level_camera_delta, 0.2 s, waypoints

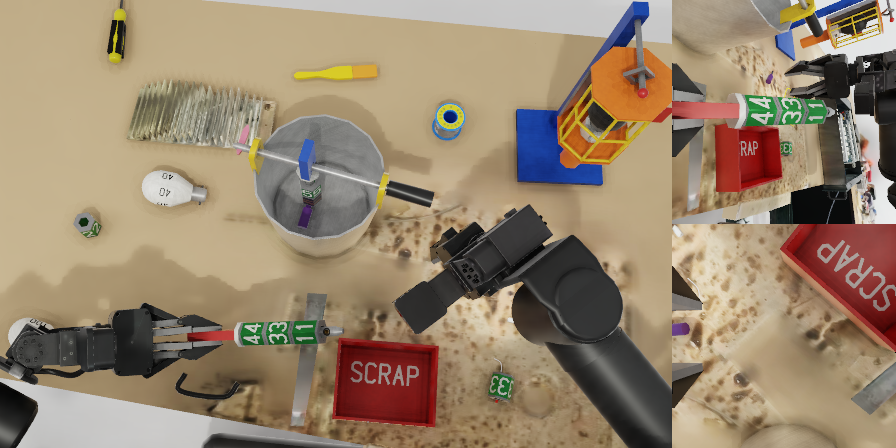R 159 992 215, -12 99 10, -59 -15 79, 41. L -163 950 120, 92 37 12, 5 18 -98, 12. Camera 1087, 0 96 27, 100 0 0

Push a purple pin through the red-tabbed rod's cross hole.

R514515514509495475501 L500500500500500500488
